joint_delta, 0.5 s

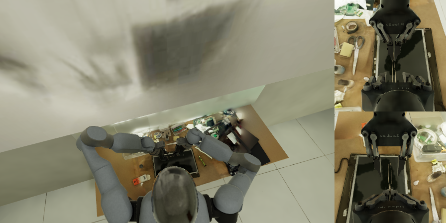R joints -14 52 -41 97 5 -36 -66, 399 -20 104, -8 45 -89, 98 17 0, 4. L joints -39 -58 112 -109 -84 20 7, 391 20 111, 8 -44 -90, -99 -17 0, 41. Camera -92 13 1389, 57 0 -82, -3 -100 -2

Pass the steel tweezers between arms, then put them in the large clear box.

R512496484500516502512496 L505494501506498498496501
